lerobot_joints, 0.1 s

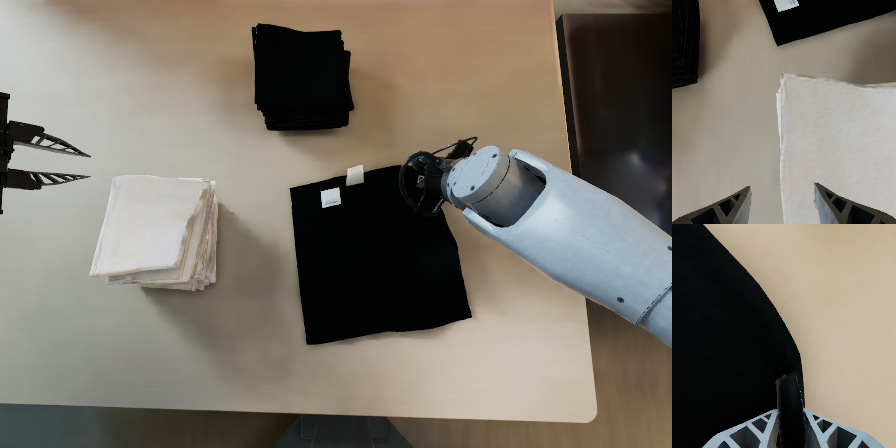R joints -20 -54 -18 -70 58 31 8, 540 -155 21, 41 18 -89, 80 -54 26, 9. L joints -10 -31 34 -53 -51 -28 -73, 480 361 230, 14 -59 -80, -98 6 -21, 26. Camera 304 -5 693, 20 3 -98, 1 -100 -3
{"right_j1.pos": -19.6, "right_j2.pos": -54.1, "right_j3.pos": -18.3, "right_j4.pos": -69.6, "right_j5.pos": 57.8, "right_j6.pos": 30.8, "right_j7.pos": 7.8, "right_grip.pos": 11, "left_j1.pos": -10.0, "left_j2.pos": -31.0, "left_j3.pos": 34.1, "left_j4.pos": -52.8, "left_j5.pos": -51.0, "left_j6.pos": -28.0, "left_j7.pos": -73.4, "left_grip.pos": 31}

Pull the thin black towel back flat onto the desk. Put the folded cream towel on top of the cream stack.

{"right_j1.pos": -19.8, "right_j2.pos": -54.3, "right_j3.pos": -17.9, "right_j4.pos": -69.2, "right_j5.pos": 58.4, "right_j6.pos": 31.2, "right_j7.pos": 7.3, "right_grip.pos": 0, "left_j1.pos": -10.8, "left_j2.pos": -30.6, "left_j3.pos": 34.0, "left_j4.pos": -52.8, "left_j5.pos": -51.1, "left_j6.pos": -27.7, "left_j7.pos": -74.1, "left_grip.pos": 31}
